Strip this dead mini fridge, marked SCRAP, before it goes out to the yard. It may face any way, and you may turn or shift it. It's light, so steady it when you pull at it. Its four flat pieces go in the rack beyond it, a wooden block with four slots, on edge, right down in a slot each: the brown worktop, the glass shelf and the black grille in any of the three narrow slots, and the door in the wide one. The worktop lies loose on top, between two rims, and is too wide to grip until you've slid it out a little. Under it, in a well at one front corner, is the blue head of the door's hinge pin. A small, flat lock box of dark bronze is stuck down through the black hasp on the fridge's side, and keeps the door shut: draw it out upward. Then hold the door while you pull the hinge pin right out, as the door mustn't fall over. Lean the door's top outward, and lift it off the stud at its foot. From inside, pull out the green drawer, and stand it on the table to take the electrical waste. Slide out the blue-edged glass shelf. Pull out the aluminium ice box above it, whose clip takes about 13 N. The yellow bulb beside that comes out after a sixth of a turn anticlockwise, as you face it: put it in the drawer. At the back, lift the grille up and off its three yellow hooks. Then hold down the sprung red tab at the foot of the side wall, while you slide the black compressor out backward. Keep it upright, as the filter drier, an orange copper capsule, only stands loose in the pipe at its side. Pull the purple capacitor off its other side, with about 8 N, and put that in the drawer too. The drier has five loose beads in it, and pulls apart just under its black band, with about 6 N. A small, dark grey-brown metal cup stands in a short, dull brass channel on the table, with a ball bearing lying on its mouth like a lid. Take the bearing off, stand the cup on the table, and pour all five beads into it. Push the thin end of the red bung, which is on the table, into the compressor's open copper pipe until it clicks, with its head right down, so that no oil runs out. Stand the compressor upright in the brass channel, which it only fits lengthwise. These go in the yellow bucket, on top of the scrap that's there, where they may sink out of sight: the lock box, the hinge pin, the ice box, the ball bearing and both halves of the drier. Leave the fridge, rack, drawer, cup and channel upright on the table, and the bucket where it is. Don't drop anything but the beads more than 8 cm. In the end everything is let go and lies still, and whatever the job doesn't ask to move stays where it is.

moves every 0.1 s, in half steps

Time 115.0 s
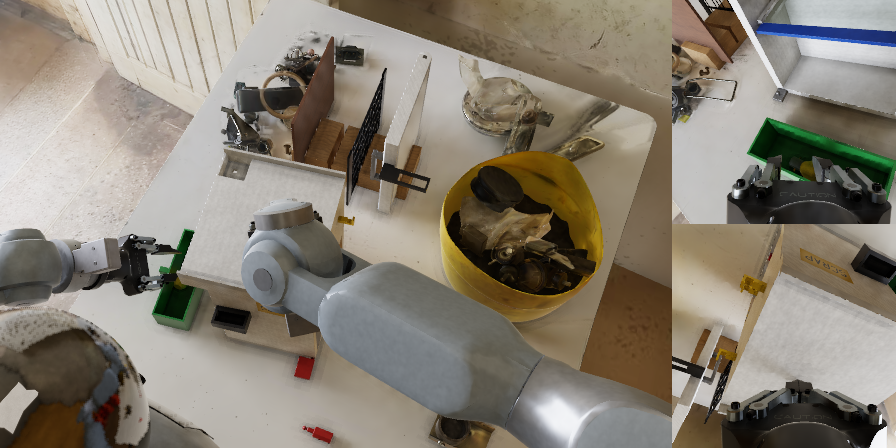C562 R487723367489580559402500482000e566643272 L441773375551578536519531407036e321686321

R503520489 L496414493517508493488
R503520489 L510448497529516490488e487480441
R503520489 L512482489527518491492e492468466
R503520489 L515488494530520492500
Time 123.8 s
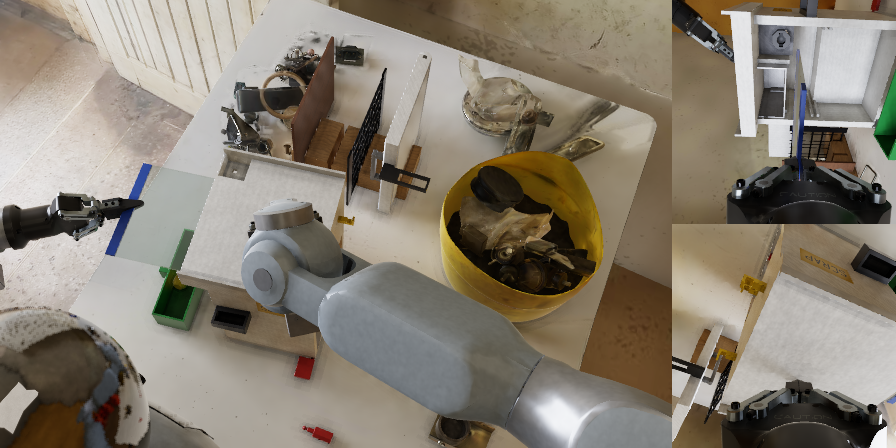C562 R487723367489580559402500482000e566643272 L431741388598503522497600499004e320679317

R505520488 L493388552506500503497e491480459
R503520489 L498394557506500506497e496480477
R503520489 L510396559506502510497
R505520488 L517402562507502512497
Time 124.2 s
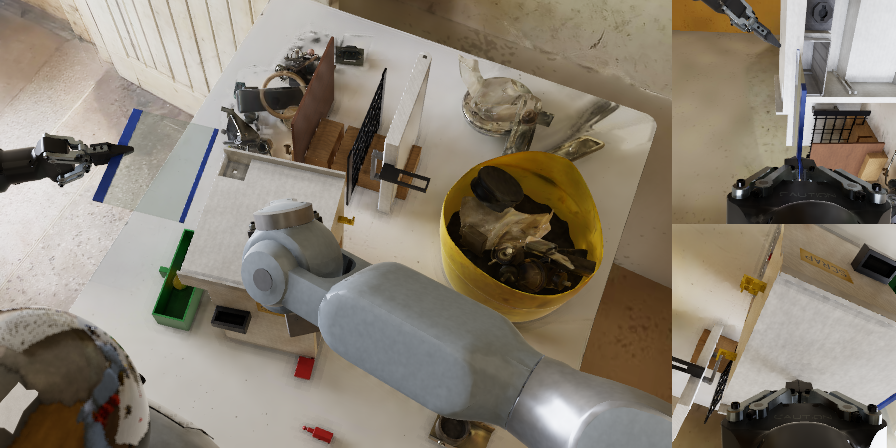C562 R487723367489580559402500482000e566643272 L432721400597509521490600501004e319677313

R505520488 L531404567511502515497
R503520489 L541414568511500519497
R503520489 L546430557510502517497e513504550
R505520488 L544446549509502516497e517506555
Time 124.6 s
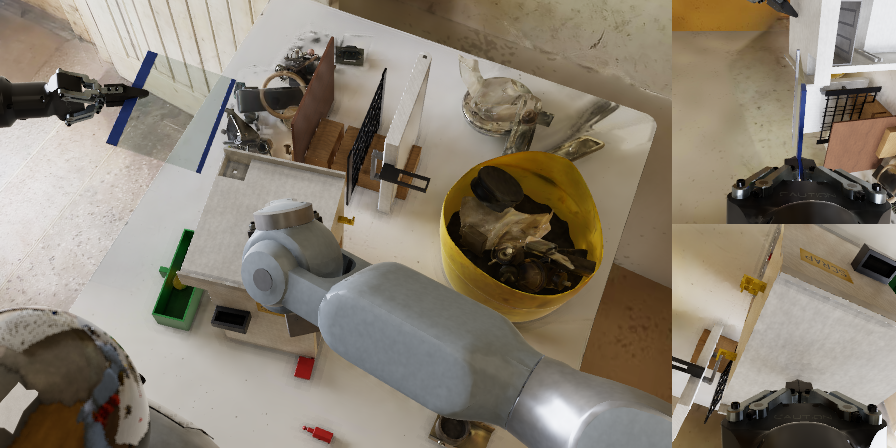C562 R487723367489580559402500482000e566643272 L441707412595522521477597507004e321679320

R505520488 L543460547506500519497
R503520489 L527468531506500510497
R503520489 L533470530508502509497
R505520488 L544482541506500519497
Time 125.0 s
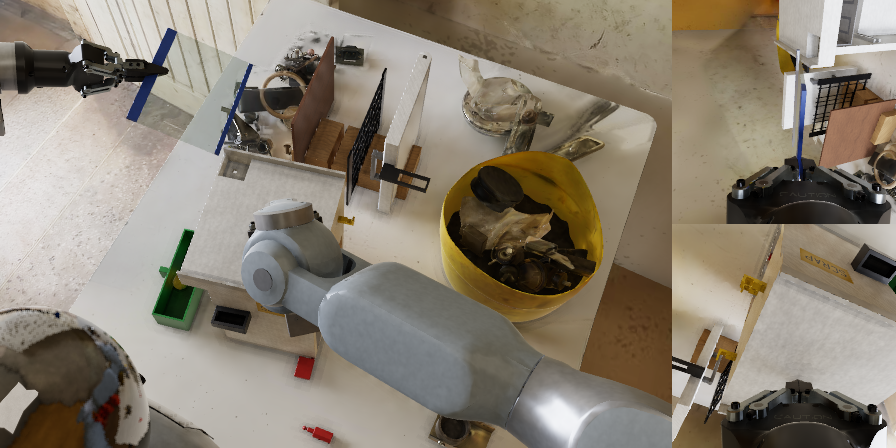C562 R487723367489580559402500482000e566643272 L448704419592533521464593510004e324683330

R505520488 L560466544509502520497
R503520489 L534474527508500509497
R503520489 L535484526506500510497
R505520488 L547498533508500523497
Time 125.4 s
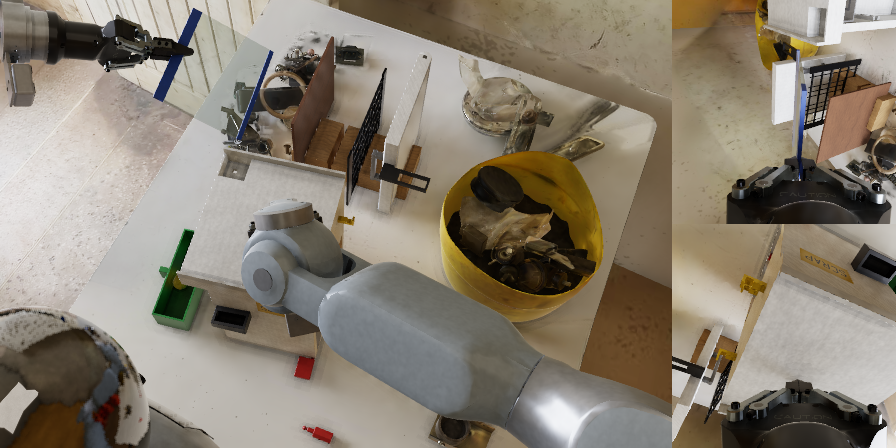C562 R487723367489580559402500482000e566643272 L457703426587544523452587514004e332686343

R505520488 L559486531509502520497
R503520489 L555492531509502520497
R503520489 L558502534509500525497
R505520488 L551500524509500520497
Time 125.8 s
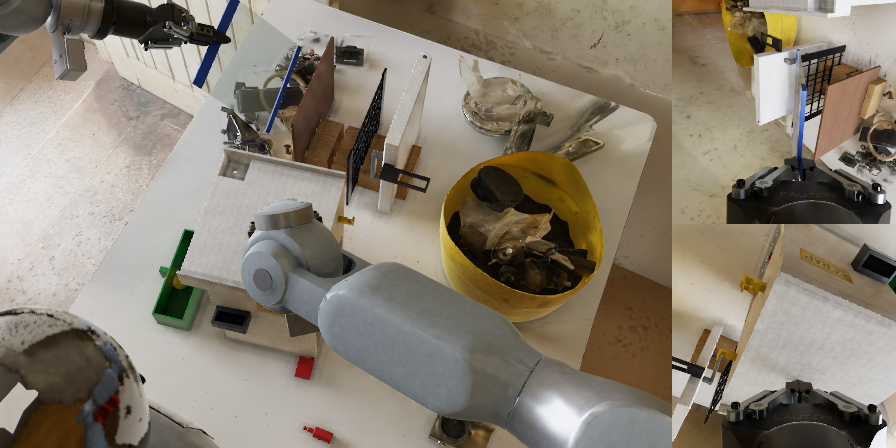C562 R487723367489580559402500482000e566643272 L469704431578557525438576520004e344688358

R505520488 L551506521509502520497e563506554
R503520489 L554518527509500527497e576504560
R503520489 L550510515506502519497
R505520488 L546514515507502521497
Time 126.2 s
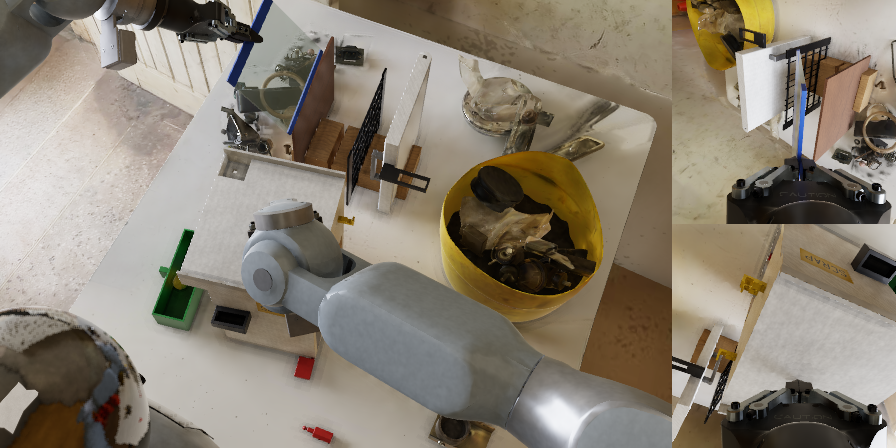C562 R487723367489580559402500482000e566643272 L479708435567569527426563525004e358688368

R505520488 L547526522509500527497
R503520489 L549520509506502519497
R503520489 L541522511509500520497
R505520488 L544532516511500528497
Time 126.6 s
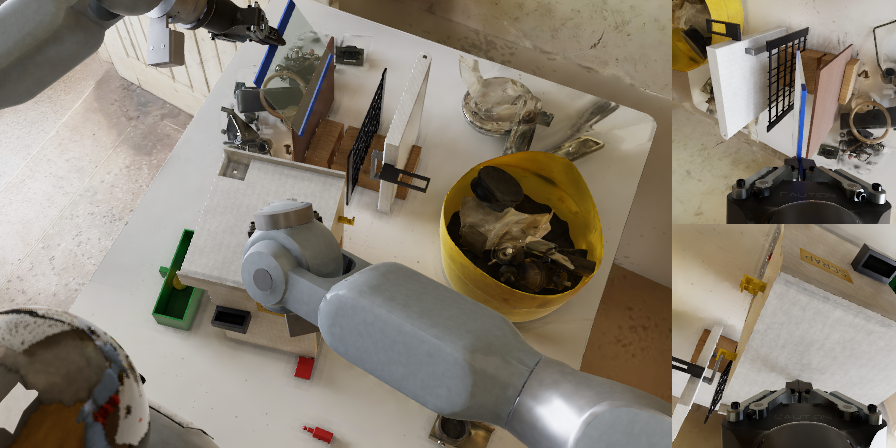C562 R487723367489580559402500482000e566643272 L488715437554578531416546529004e371686375

R505520488 L544526505507502521497
R503520489 L536528507507500521497
R503520489 L537536513509498527497e570462518
R505520488 L542530501507502521497e561458514
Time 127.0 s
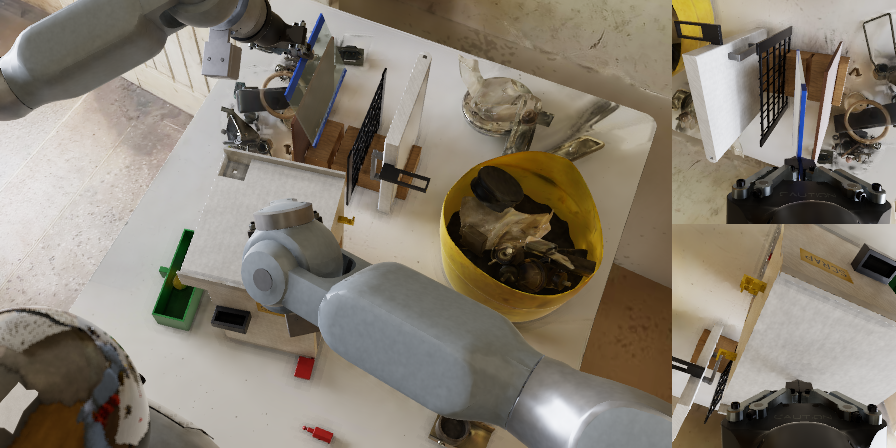C562 R487723367489580559402500482000e566643272 L498722437540585535410529532004e386682380

R505520488 L532532504508500523497
R503520489 L533544509509500527497
R503520489 L538536499507502521497
R505520488 L525534504506500519497e557466500
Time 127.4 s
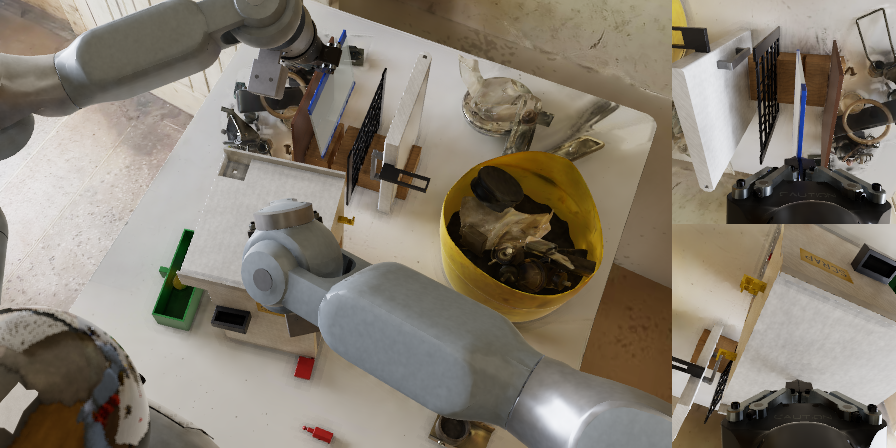C562 R487723367489580559402500482000e566643272 L504731437526588539407512534004e400678381

R505520488 L522538506507498521497e559460499
R503520489 L524538502509500520497
R503520489 L514522504505500513497
R505520488 L501518506e514480497
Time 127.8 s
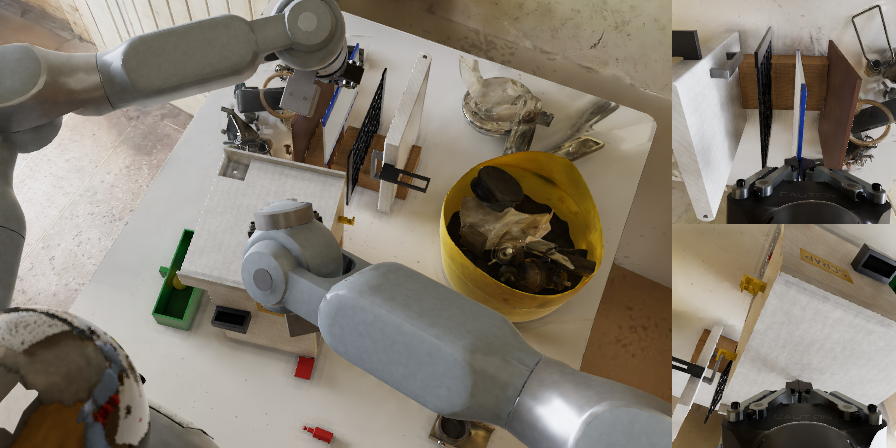C562 R487723367489580559402500482000e566643272 L509738437516589542406501535004e409674381

R505520488 L497522506e501478497
R503520489 L495520507
R503520489 L499514503
R505520488 L501512502
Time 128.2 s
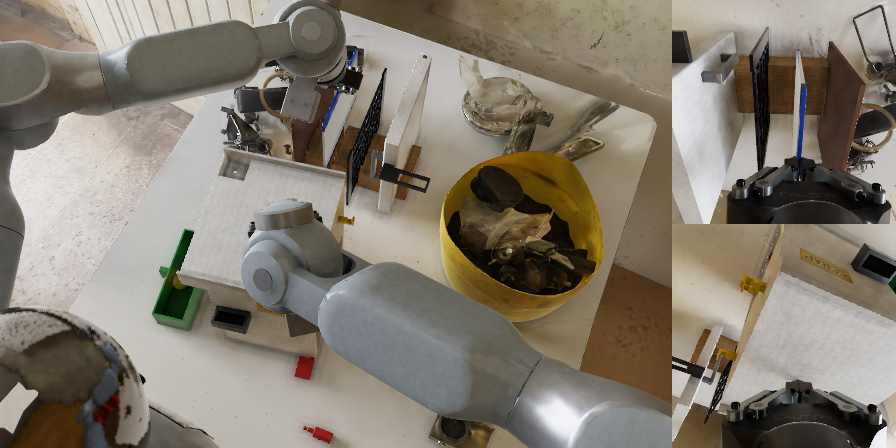C562 R487723367489580559402500482000e566643272 L508742438516589542406500534004e410672381

R505520488 L500514500e501486497
R503520489 L499512503e501482497
R503520489 L498506504
R505520488 L499504503
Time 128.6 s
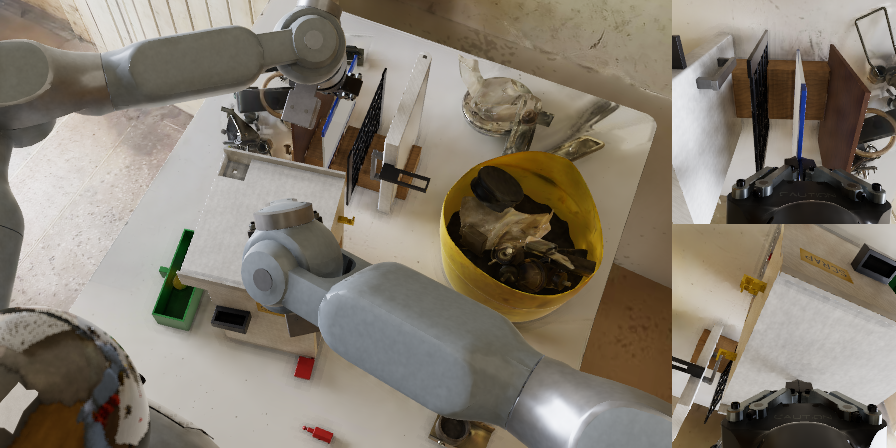C562 R487723367489580559402500482000e566643272 L508745437516589542406500534004e410671380

R505520488
R503520489
R503520489 L500498504
R505520488 L500498504
R505520488
R503520489
R503520489
R505520488
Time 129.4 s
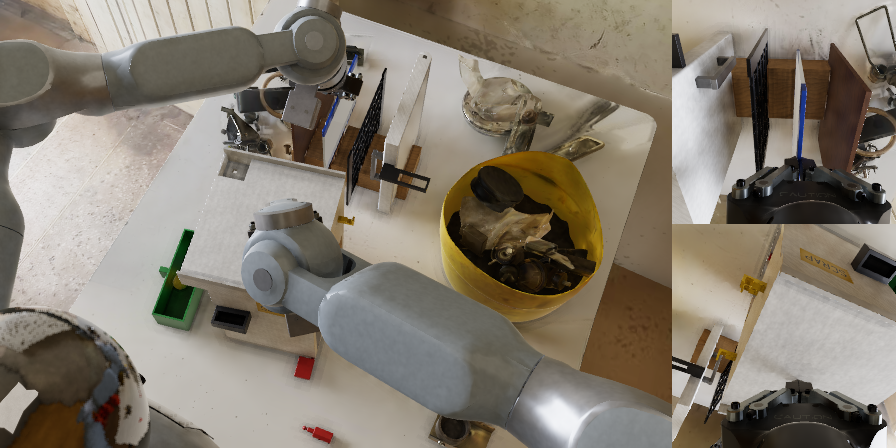C562 R487723367489580559402500482000e566643272 L508746438516589542406500534004e410671380

R505520488
R503520489
R503520489
R505520488
R505520488
R503520489 L497512499504500500497
R503520489 L494522501
R505520488 L493532495
R505520488 L496528500
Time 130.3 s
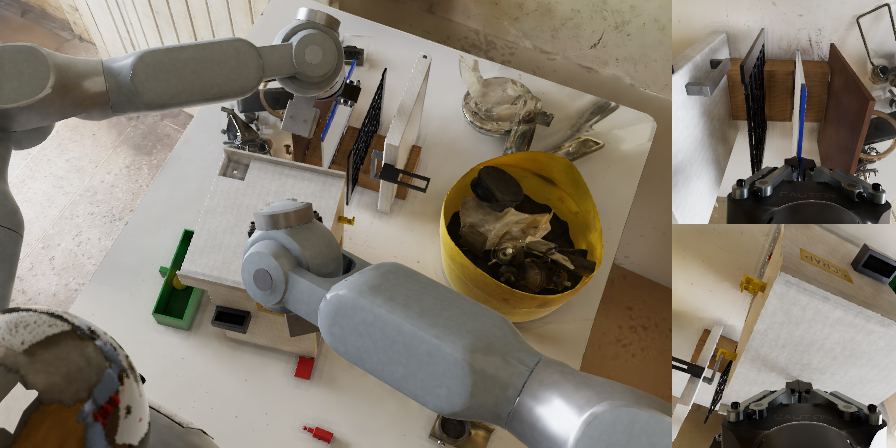C562 R487723367489580559402500482000e566643272 L508750438516588544406500534004e409673381

R503520489 L497528499
R503520489 L497528499
R505520488 L497526499
R505520488 L498518501
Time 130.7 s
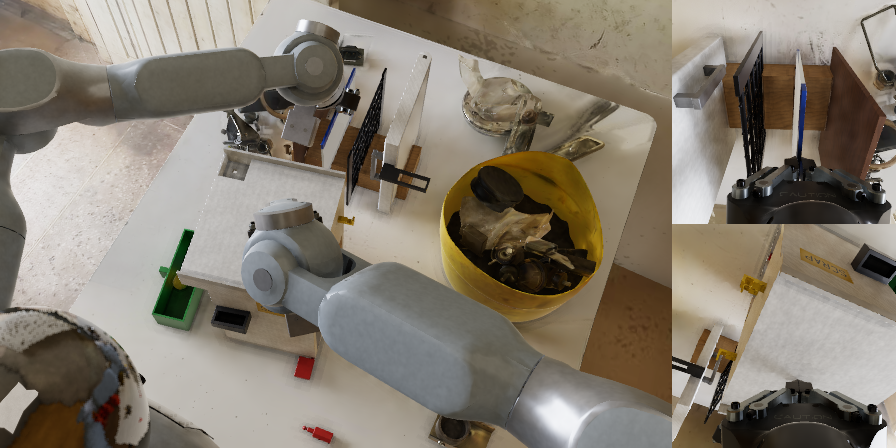C562 R487723367489580559402500482000e566643272 L508755438516588544406500534004e409675381

R503520489 L499514498
R503520489 L500512500
R505520488 L500516500
R505520488 L500516500
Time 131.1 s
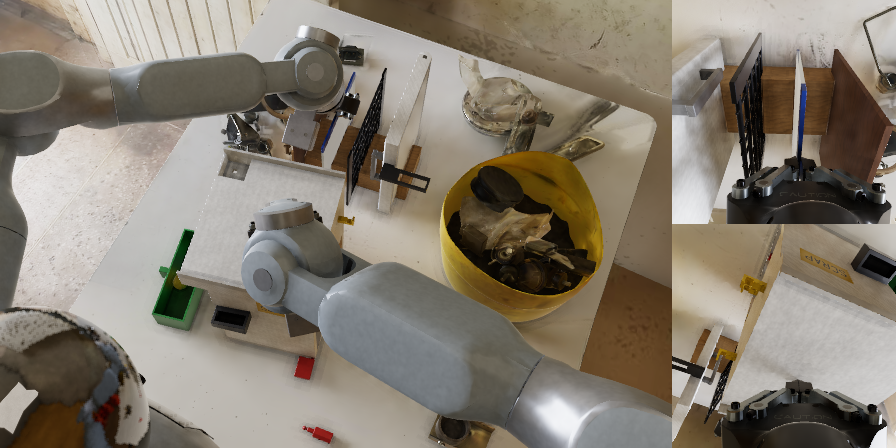C562 R487723367489580559402500482000e566643272 L508758438516588544406500534004e410676381

R503520489 L499514498
R503520489 L499508498
R505520488
R505520488
R503520489
R503520489
R505520488
R505520488
R503520489
R503520489
R505520488
R505520488
R503520489
R503520489
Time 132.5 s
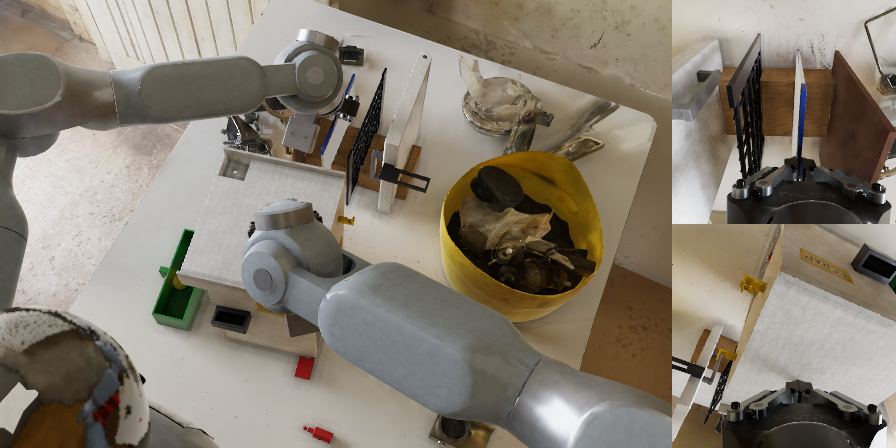C562 R487723367489580559402500482000e566643272 L508759438516588544406500534004e410677381

R505520488 L500502500502502499517
R505520488 L500502500502502499517
R503520489 L498500501500500500514
R503520489 L499494505
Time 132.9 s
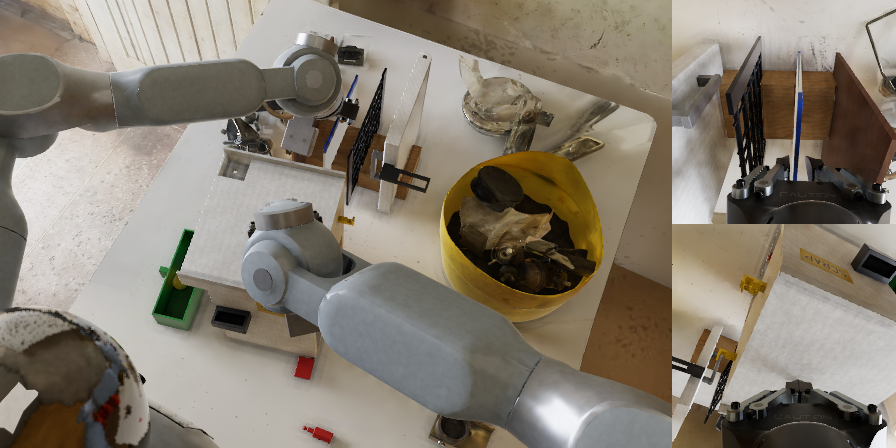C562 R487723367489580559402500482000e566643272 L508760437517588544406500535020e409677381

R505520488 L499494505
R505520488 L499494503
R503520489 L499494503
R503520489 L490450483
R505520488 L481408463501498497500
R505520488 L475382461498498480500
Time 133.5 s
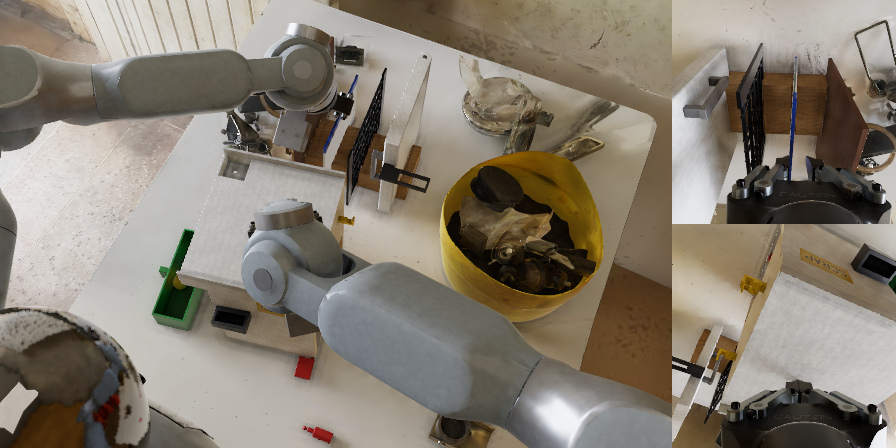C562 R487723367489580559402500482000e566643272 L505749432519588543406503534020e402673380

R503520489 L463394459494498469500
R503520489 L444404463492498466500
R505520488 L447406456493500463500
R505520488 L443416457492496461500
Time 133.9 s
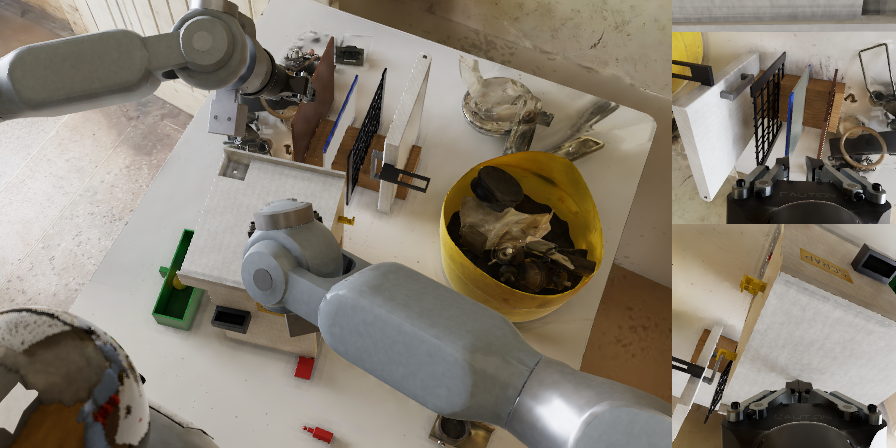C562 R487723367489580559402500482000e566643272 L494730424540583538409530530020e376671376

R503520489 L439426454492496461500
R503520489 L441442458493498467500
R505520488 L446454462495498471500e402534445
R505520488 L460466470496500477500e427530452
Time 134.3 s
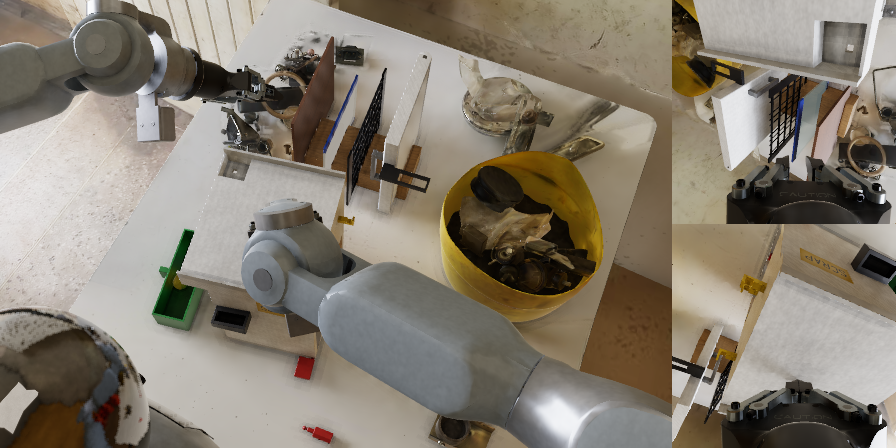C562 R487723367489580559402500482000e566643272 L483719416558573535419552526020e353677364

R503520489 L454476468493498476500
R503520489 L449478463493498472500
R505520488 L454484471494498478500
R505520488 L456492467494498478500
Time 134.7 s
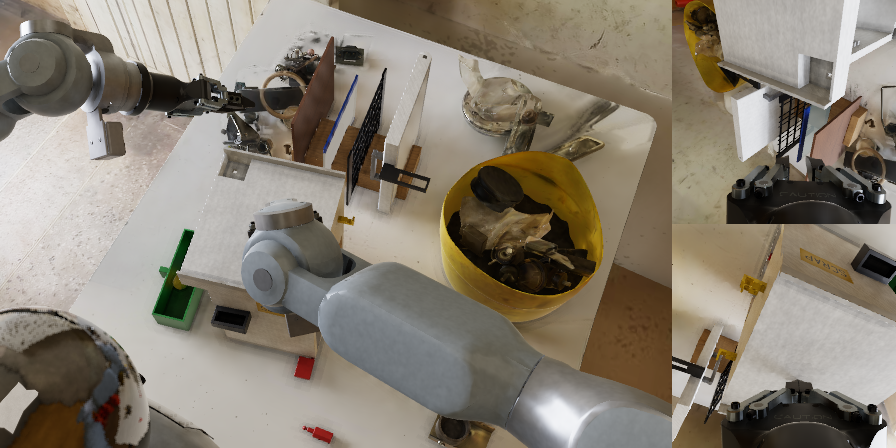C562 R487723367489580559402500482000e566643272 L474715410571563532430568522020e338682351

R503520489 L450494462493498472500
R503520489 L454500468494496478500
R505520488 L459508464494498478500
R505520488 L455512457493498472500
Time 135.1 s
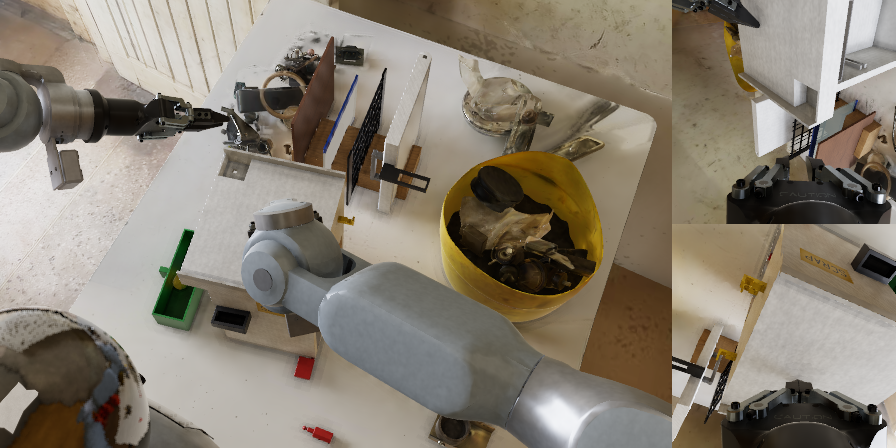C562 R487723367489580559402500482000e566643272 L465715402581549531444581517020e326684334

R503520489 L456518467493496479500
R503520489 L465522463493498479500
R505520488 L463526455494498473500
R505520488 L465532463494498481500
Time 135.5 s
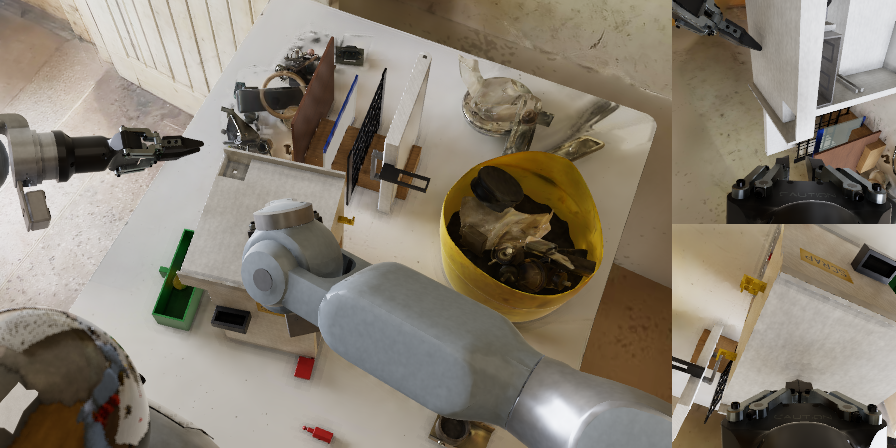C562 R487723367489580559402500482000e566643272 L457719394589535530460591512020e319684316

R503520489 L476534458493498479500e489474449
R503520489 L479538452492498474500e491466457
R505520488 L478542457491498480500
R505520488 L491542459493496479500
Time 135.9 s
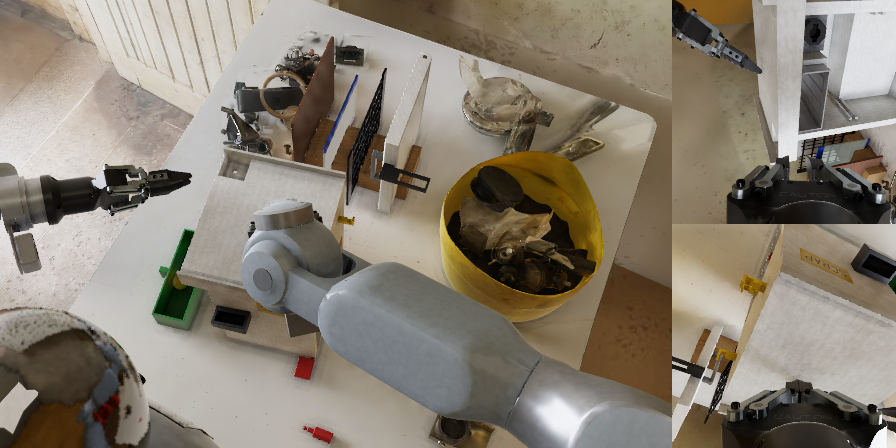C562 R487723367489580559402500482000e566643272 L453726385593520530476597508020e318679308

R503520489 L498546453494496478500
R503520489 L502552446491498480500
R505520488 L503532468493500488500
R505520488 L509528476495500491500
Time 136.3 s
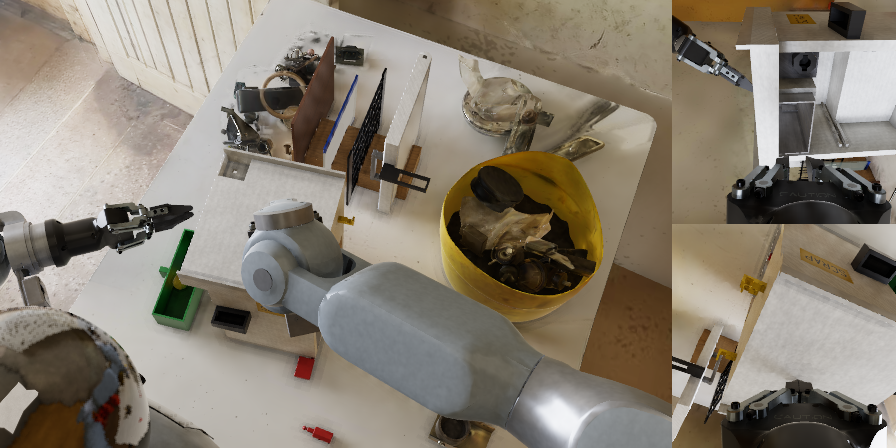C562 R487723367489580559402500482000e566643272 L453733377595509531489599503020e318678311

R503520489 L513524479499498489500
R503520489 L513528474498500492500
R505520488 L511522482499500494500
R505520488 L508518486497500495500
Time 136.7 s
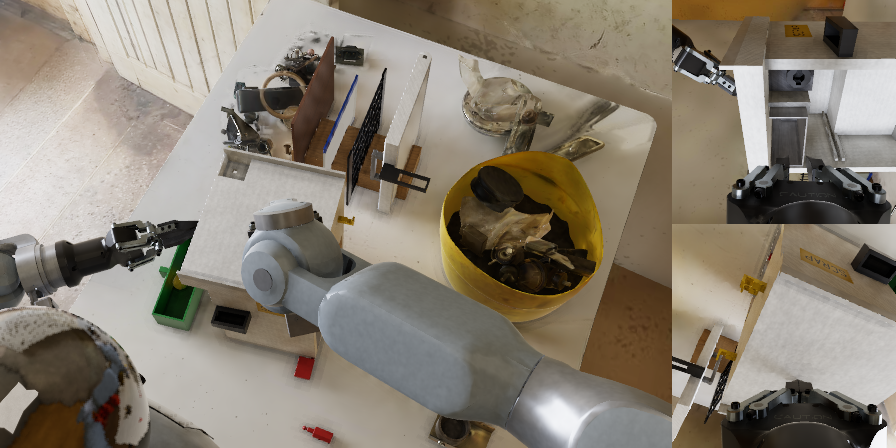C562 R487723367489580559402500482000e566643272 L456737372595504532496600501020e320679318

R503520489 L506516490
R503520489 L505512493499500498500
R505520488 L507510492500500496500
R505520488 L506512490
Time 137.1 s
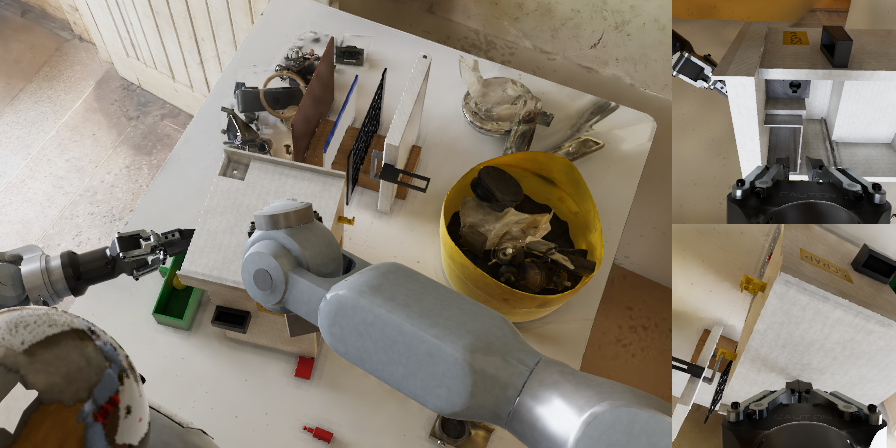C562 R487723367489580559402500482000e566643272 L457739370595501532499600500020e321680322

R503520489 L504514491499500498500
R503520489 L504508495
R505520488 L502506499
R505520488
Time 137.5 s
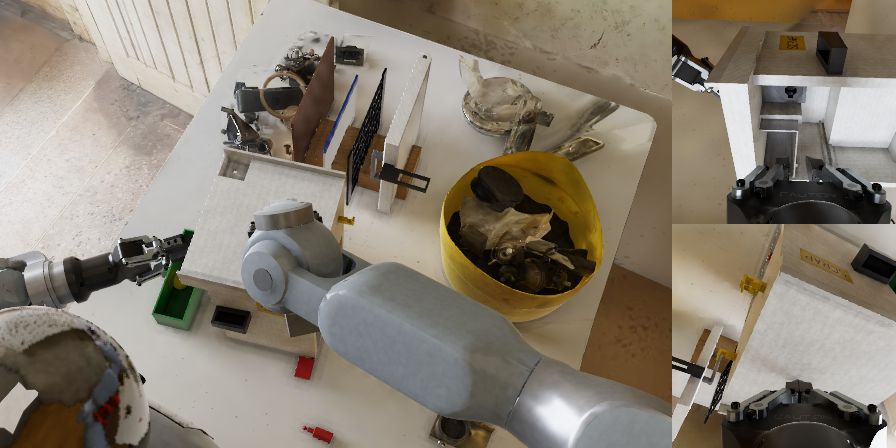C562 R487723367489580559402500482000e566643272 L458741369595501532500600500020e322681325

R503520489
R503520489
R505520488
R505520488
R503520489
R503520489
R505520488
R505520488
R503520489
R503520489
R505520488
R505520488 L528500509
R503520489 L558500520
R503520489 L556496517
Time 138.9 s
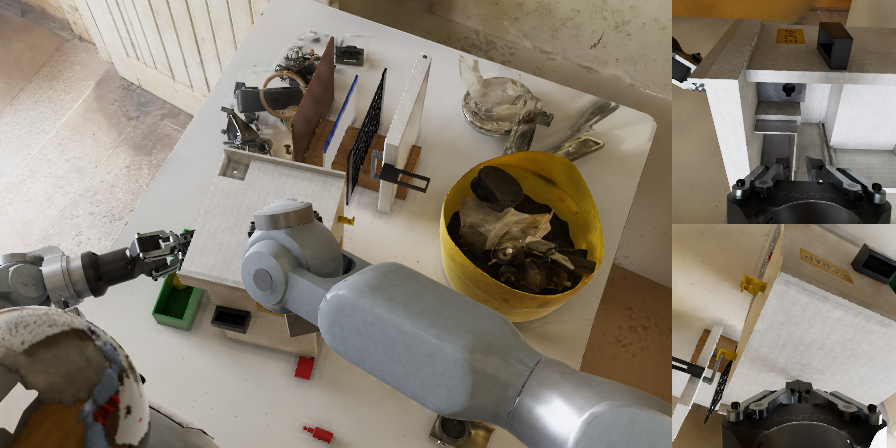C562 R487723367489580559402500482000e566643272 L465741372595501532499600500020e325683332

R505520488 L545496514
R505520488 L543500515
R503520489 L545496514
R503520489 L540498514
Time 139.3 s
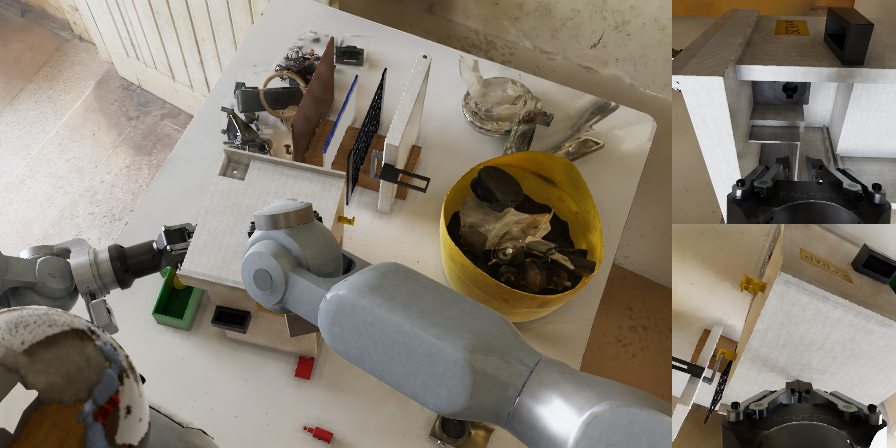C562 R487723367489580559402500482000e566643272 L474741374595501532499600500020e330686341

R505520488 L521498509501500497480
R505520488 L506498503501500497480
R503520489 L499502503500500500489
R503520489
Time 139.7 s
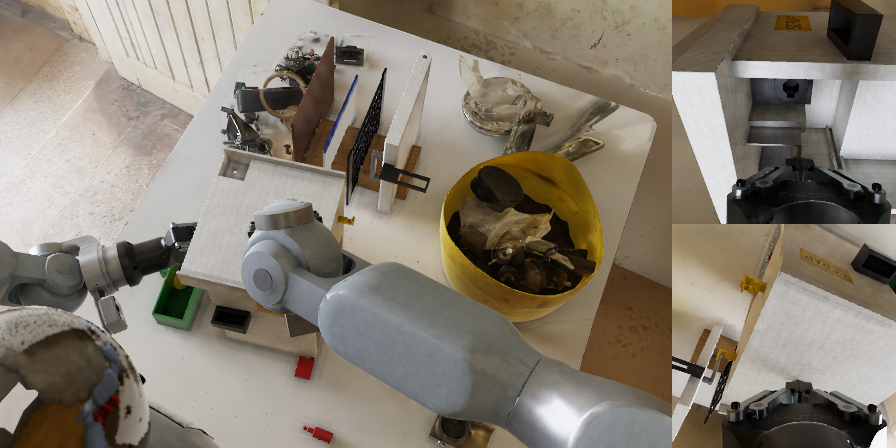C562 R487723367489580559402500482000e566643272 L475741375595500532500600500002e332687343

R505520488
R505520488
R503520489 L486500503
R503520489 L473500506
R505520488495500499500 L467500510
R506520490495500499500 L464500514
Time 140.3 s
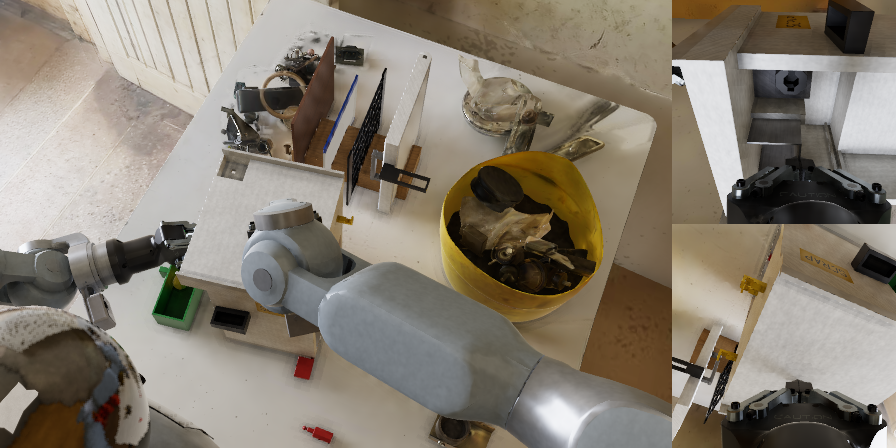C562 R487723367489580559402499482000e566643272 L471741376595500531500600500002e329685339

R506520490495500499500 L448500518
R506520490495500499500 L433500520
R506520490495500499500 L446500519
R506520490495502499500 L448500518
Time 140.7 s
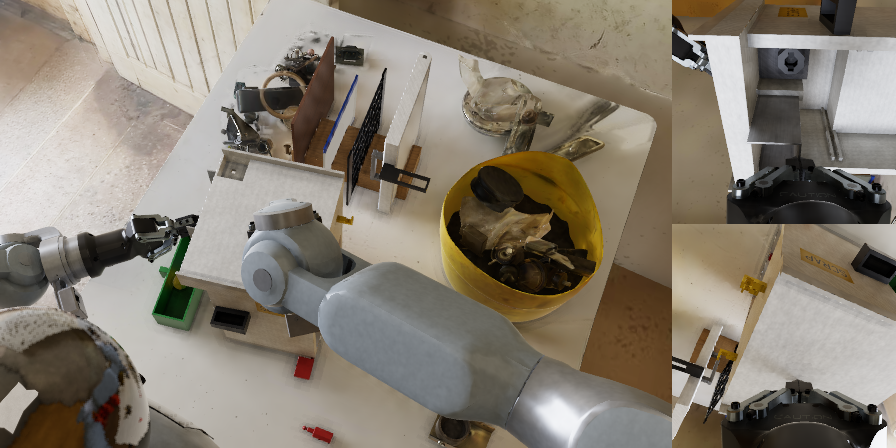C562 R487723367489580559402499482000e566643272 L460741379595500531500600500002e324683330

R506520490495502499500 L437500520
R506520490495500499500 L438502521
R506520490495500499500 L438502521e490478471
R506520490495500499500 L437502520e492476474
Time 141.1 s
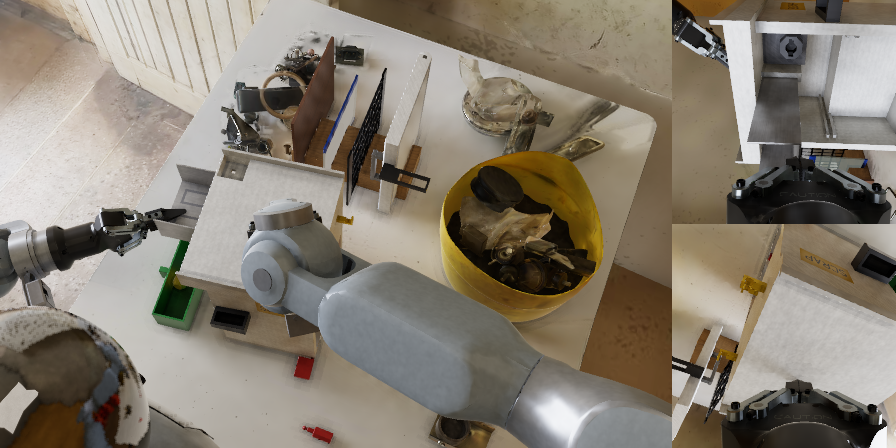C562 R487723367489580559402499482000e566643272 L448741382595500531500600499002e321680323

R506520490495500499500 L442500519
R506520490495500499500 L466496513
R505520488495500499500 L472498511
R506520490495500499500 L473496509
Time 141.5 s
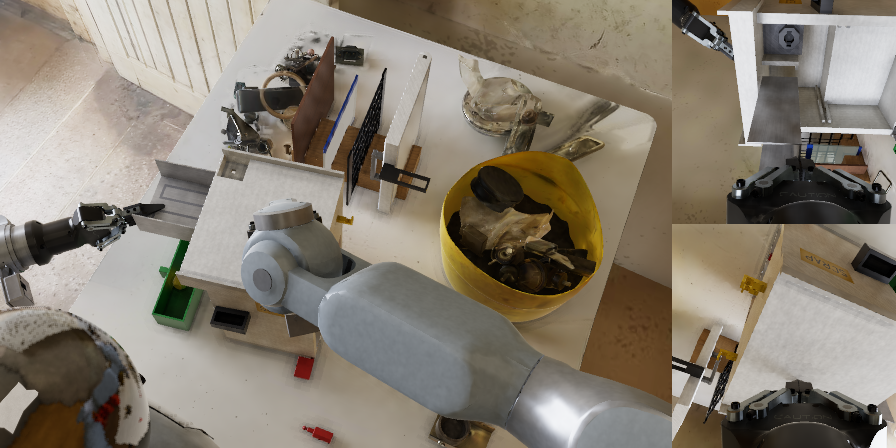C562 R487723367489580559402500482000e566643272 L440742384595500531500600500002e320678319

R506520490495500499500 L471498510
R505520488495500499500 L476496507
R506520490495502499500 L481496506
R506520490495502499500 L483496507
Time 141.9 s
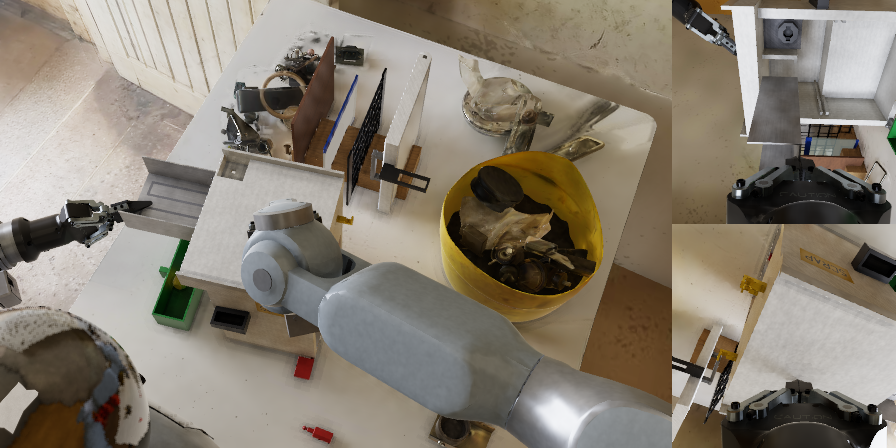C562 R487723367489580559402499482000e566643272 L435742386595501532500600500002e320677317

R505520488495500499500 L484496504
R505520488495500499500 L484496504
R506520490495500499500 L484496504
R506520490495500499500 L490496503
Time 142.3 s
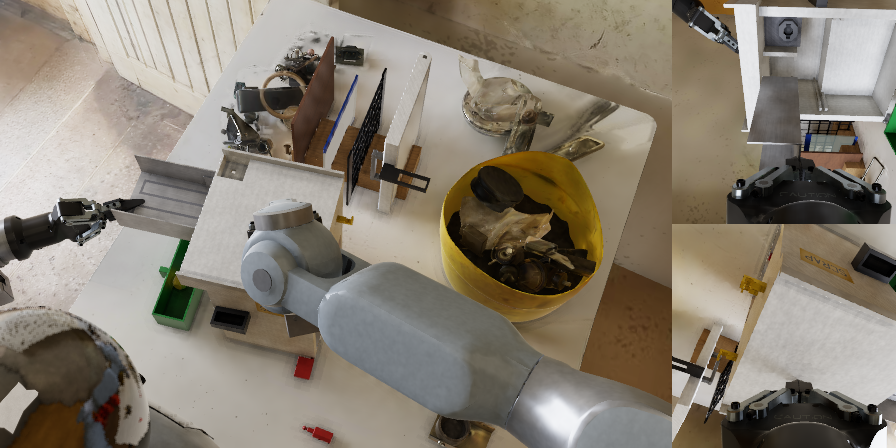C562 R487723367489580559402499482000e566643272 L433742386595501532499600500002e320676316

R505520488495500499500 L497496502
R505520488495500499500 L498496501
R505520488495500499500 L498496501
R505520488495500499500
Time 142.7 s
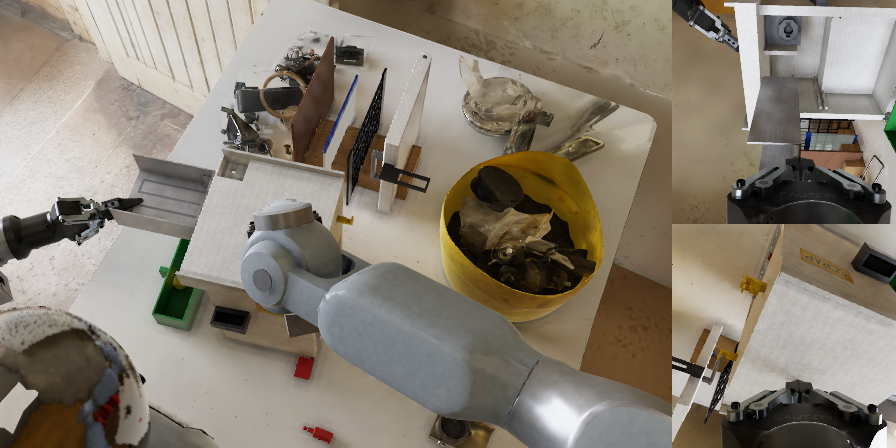C562 R487723367489580559402500482000e566642271 L432742387595500532500600500002e319676314

R505520488495500499500
R505520488495500499500
R505520488495500499500
R506520490495500499500
R506520490495500499500
R505520488495500499500
R505520488495500499500
R505520488495500499500
R505520488495500499500
R508476491493500500500 L487454501
R513430490493500500500 L474410503501500502499
R534434487499502498540 L488402507504500502499
R553466476501502497540e513492430 L509420504505502504499
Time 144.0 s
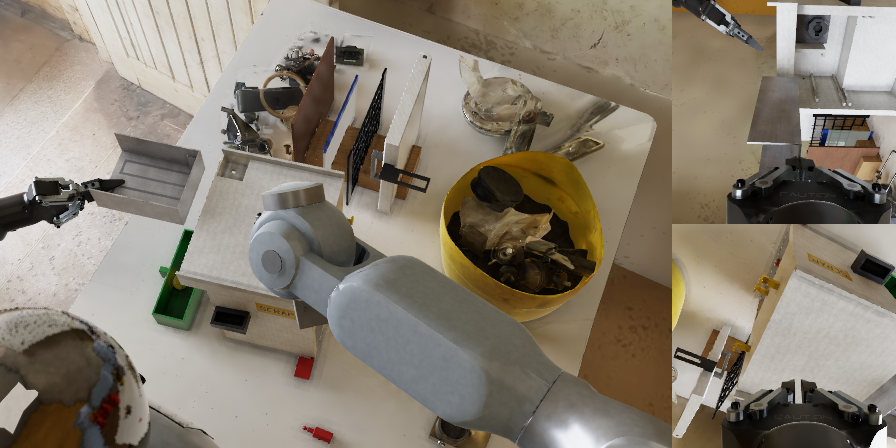C562 R491714364489583555402499482018e566640264 L429727387595502531497600500002e318672303

R560496459497502499540e519504425 L514426501503502505499e502468471
R541500472497502499538 L508450502e504470486
R540508470495502499525 L525462500503502505499
R551514460495502499513 L539458501502502508499
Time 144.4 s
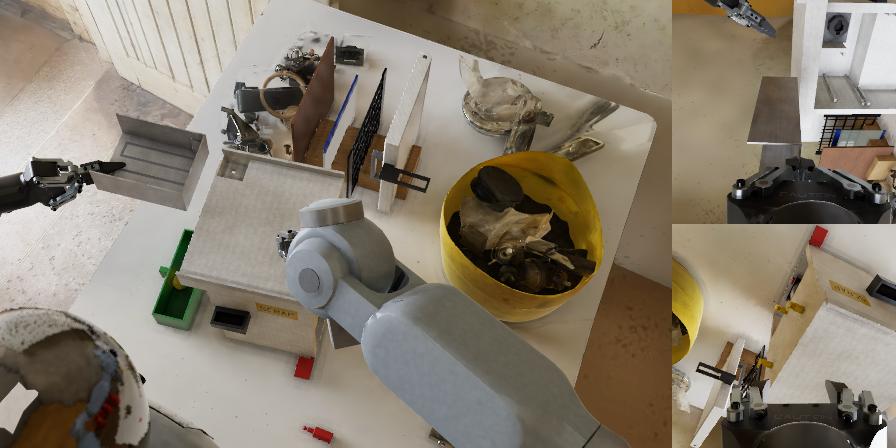C562 R501714357490584553402500482064e570641253 L433717388595506531493600501002e318668299

R559514455495502499500 L550440499504504507499
R535510469e503502450 L534460499505504504499
R534516471e500502452 L540470498505504504499e503490517
R549524461495502499500 L556476501503502510499e504492528
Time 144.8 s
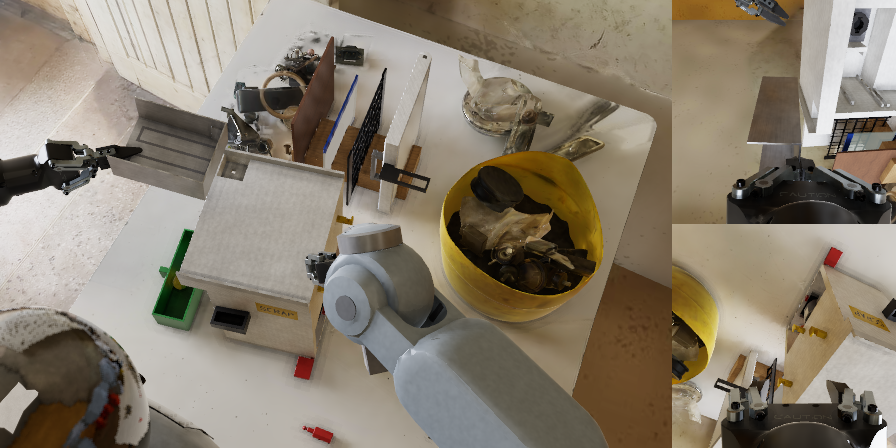C562 R510717350491585551402500482065e571644241 L441709389595510530488599504002e318667300

R553532451491502500500 L570468497505504509499
R536518470 L546478497503504505499
R537524468496504498500 L547484498503504505499
R541536458495502499500 L559486503502502508499
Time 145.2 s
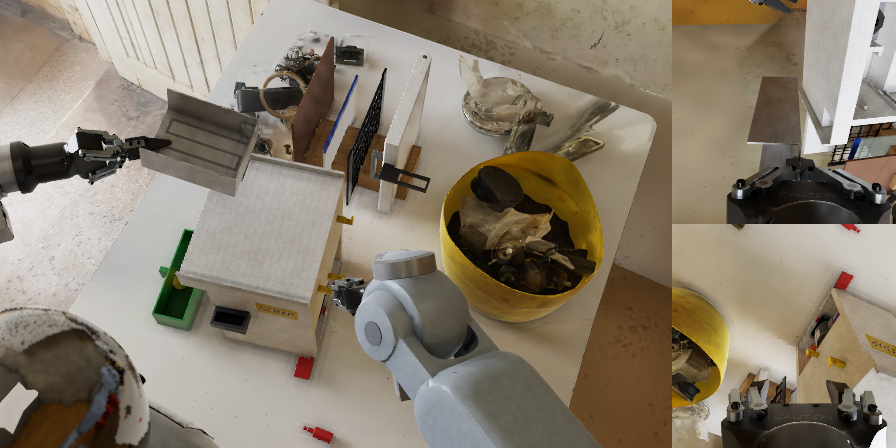C562 R517722342491587549401499483065e568640230 L452706389595516528482598506002e319669307

R544544452493502500500e473476444 L572480498504504507499
R532528468 L549484497503504505499
R531532469495502499500 L549488497503504505499
R534542462e491504468 L561492502504502507499
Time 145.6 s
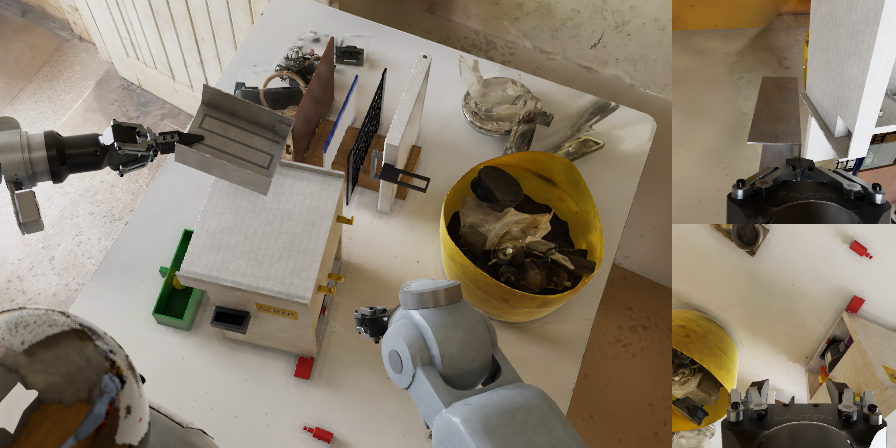C562 R524729335492588546401500483065e565639221 L463704389594520527477597509002e320674316

R537550456493502500500 L574490497504504507499
R526532469495504499500 L549492497503502505499
R523534471496502500500e493500479 L547492498503502505499
R529546463496502500500e490506471 L561498502504502507499
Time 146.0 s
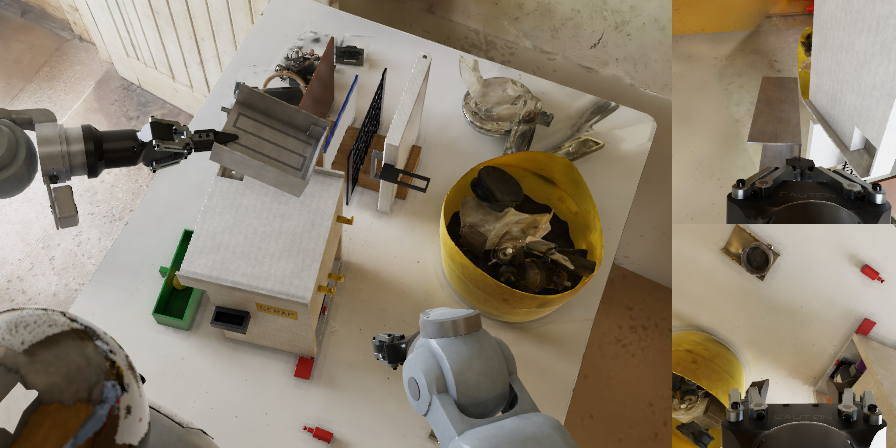C562 R530737329493590543401500484065e564641216 L475704389593525526471595511002e324681329

R536554454493504500500 L574496497504504507499
R520534470 L547496501
R517534469497500502500e488492484 L547496501502502503499
R528544461496500500500e482486480 L559502506504502507499
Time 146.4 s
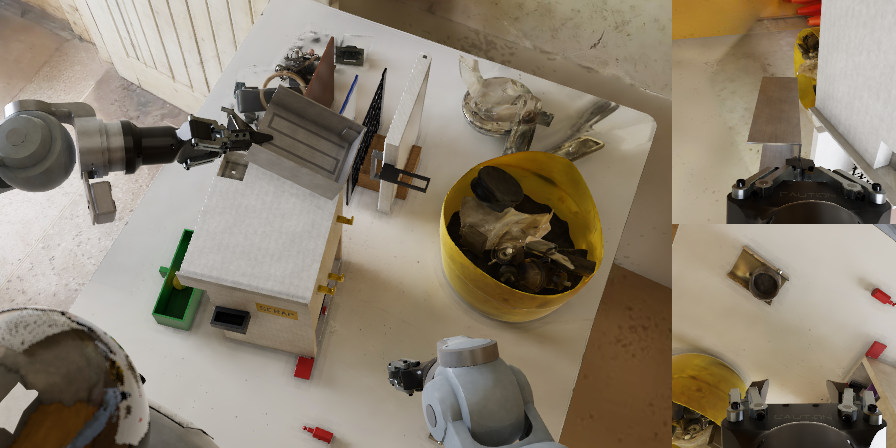C562 R536745322493591541401500484065e563643211 L487705389592529525467593513002e331688342

R537554451493504500500 L573500500504504507499
R522534469 L546498504e542540550
R518534471497502502500e480468502 L547500501502502503499e545542546
R529542463496500500500e474448510 L560506505504502507499
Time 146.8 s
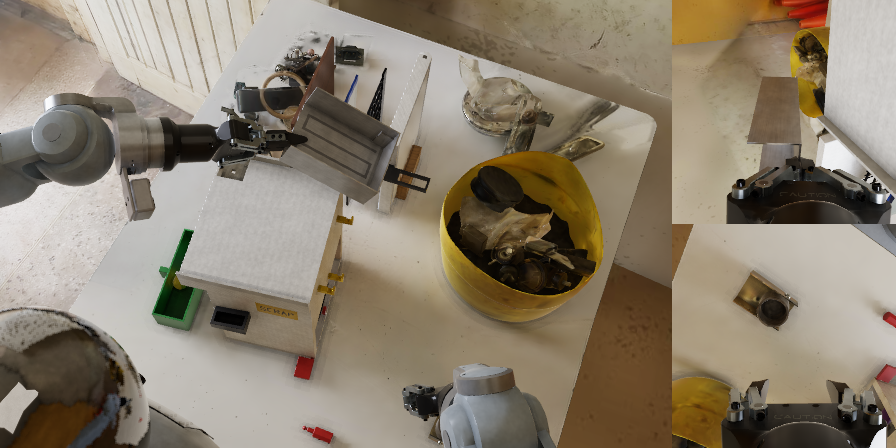C562 R540753315493592539401500484065e561641209 L498706389591533523463591516002e341696354

R540552449492502498500 L572504501504502507499
R528534468495504499500 L546502504
R525532467e481458523 L547506501500502504499
R535540461496502500500e479452528 L559512506502502508499
